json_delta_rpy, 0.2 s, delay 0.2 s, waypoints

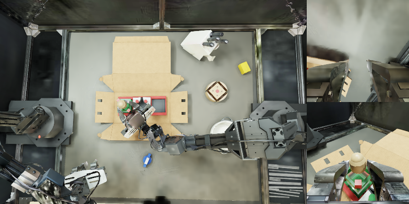R 68 148 87, 66 70 -28, 73 -68 0, 35. L -150 251 121, 24 7 -97, -27 96 0, 29. Camera 4 4 860, 10 3 -99, 2 -100 -3

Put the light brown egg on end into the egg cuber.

{"right": {"position": {"x": 0.0, "y": -2.7, "z": -13.2}, "rotation": {"roll": 0.2, "pitch": 0.3, "yaw": -0.2}, "grip": 0.30}, "left": {"position": {"x": 0.3, "y": -0.1, "z": -0.4}, "rotation": {"roll": 0.0, "pitch": -0.2, "yaw": 0.0}, "grip": 0.43}}
